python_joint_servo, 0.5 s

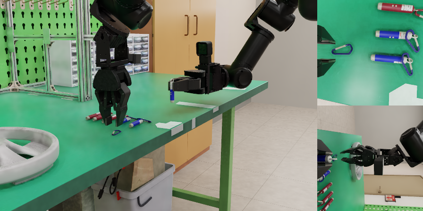R joints -48 -24 117 -59 -69 -54 24, 410 58 98, 19 98 0, 98 -19 -1, 13. L joints -88 47 -127 -92 40 40 -36, 446 315 39, 0 -1 -100, -99 -15 0, 26. Camera -173 1087 297, 51 -83 -22, -85 -53 0
right.servo_j([-0.841, -0.419, 2.038, -1.022, -1.212, -0.936, 0.425])
right.gripper.move(0.013)
left.servo_j([-1.533, 0.813, -2.212, -1.597, 0.693, 0.706, -0.632])
left.gripper.move(0.026)

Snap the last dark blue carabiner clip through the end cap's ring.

right.gripper.move(0.000)
left.servo_j([-1.502, 0.791, -2.214, -1.552, 0.691, 0.685, -0.625])
left.gripper.move(0.027)
